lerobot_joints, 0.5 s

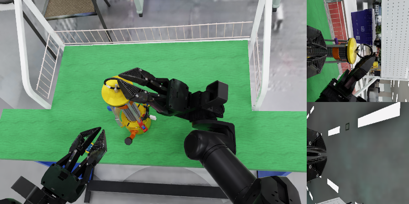R joints -30 -21 63 -60 -92 -45 81, 449 -2 307, 2 73 68, 100 -3 0, 11. L joints 13 60 -52 -142 25 1 43, 351 61 215, 90 -40 -14, -41 -91 0, 11. Camera 160 -200 874, 38 19 -91, 10 -98 -16
{"right_j1.pos": -30.5, "right_j2.pos": -21.2, "right_j3.pos": 63.3, "right_j4.pos": -59.9, "right_j5.pos": -92.3, "right_j6.pos": -44.7, "right_j7.pos": 81.4, "right_grip.pos": 11, "left_j1.pos": 13.4, "left_j2.pos": 60.0, "left_j3.pos": -51.5, "left_j4.pos": -142.5, "left_j5.pos": 25.4, "left_j6.pos": 0.5, "left_j7.pos": 43.0, "left_grip.pos": 12}

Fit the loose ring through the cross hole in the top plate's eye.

{"right_j1.pos": -32.7, "right_j2.pos": -30.4, "right_j3.pos": 67.0, "right_j4.pos": -69.0, "right_j5.pos": -84.8, "right_j6.pos": -42.4, "right_j7.pos": 70.7, "right_grip.pos": 9, "left_j1.pos": 13.4, "left_j2.pos": 60.0, "left_j3.pos": -51.5, "left_j4.pos": -142.5, "left_j5.pos": 25.4, "left_j6.pos": 0.5, "left_j7.pos": 43.0, "left_grip.pos": 12}
